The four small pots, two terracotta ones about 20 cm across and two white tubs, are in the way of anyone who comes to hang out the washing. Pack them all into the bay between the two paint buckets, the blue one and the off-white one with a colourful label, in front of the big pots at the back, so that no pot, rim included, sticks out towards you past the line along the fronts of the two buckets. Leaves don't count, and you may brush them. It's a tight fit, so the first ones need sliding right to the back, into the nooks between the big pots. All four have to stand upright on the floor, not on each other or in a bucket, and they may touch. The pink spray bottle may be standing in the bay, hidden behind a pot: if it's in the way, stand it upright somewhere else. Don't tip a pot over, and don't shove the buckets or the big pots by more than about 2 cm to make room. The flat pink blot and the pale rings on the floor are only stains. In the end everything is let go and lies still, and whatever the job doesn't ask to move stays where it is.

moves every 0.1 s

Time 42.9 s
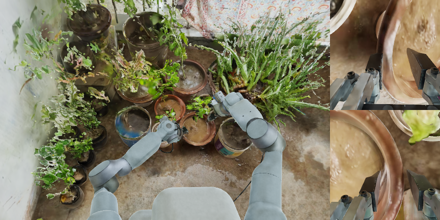C562 R570831406477597510582513555036e596702328 L534831381538589527574454549030e443746297

R506469496 L489472491500500500510
R506462493 L488466488
R505461483500502501521 L488466476502500500521
R504465472501505501521 L489470464502501502521
R499475467500506502514e531461484 L495479456502503503514
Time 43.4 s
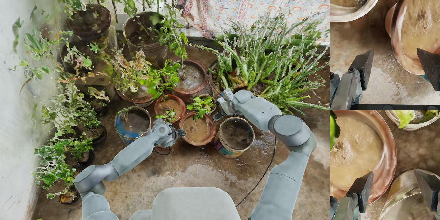C562 R576813399478597513586512550058e614682322 L526815370535589528575456548058e430745292

R494482469500506503500e520468487 L498484458502503504500
R504489470501507501500 L498491464501502504500
R512492467501509501500 L499492474502502503500e494505488
R513489456501513502500 L496489471502502504500e492503488
R514485446502518502500e544482456 L494484463502501505500
